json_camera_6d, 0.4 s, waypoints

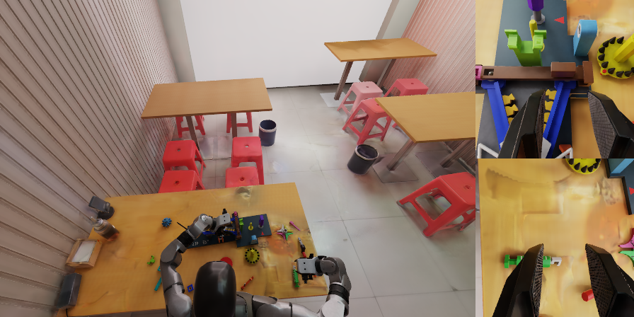R 251 457 860, -57 38 73, 1 -88 47, 31. L -31 348 993, 73 40 55, 13 71 -69, 32. Camera 1085, -3 -67 -74
{"right": {"position": [0.251, 0.457, 0.860], "rotation": [-0.819, -0.277, -0.502, 0.013, -0.884, 0.468], "gripper": 0.031}, "left": {"position": [-0.031, 0.348, 0.993], "rotation": [0.666, -0.580, -0.469, 0.133, 0.711, -0.691], "gripper": 0.032}}

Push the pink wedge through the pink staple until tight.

{"right": {"position": [0.251, 0.457, 0.860], "rotation": [-0.819, -0.278, -0.503, 0.013, -0.884, 0.467], "gripper": 0.032}, "left": {"position": [-0.031, 0.344, 0.992], "rotation": [0.664, -0.580, -0.472, 0.141, 0.717, -0.682], "gripper": 0.031}}
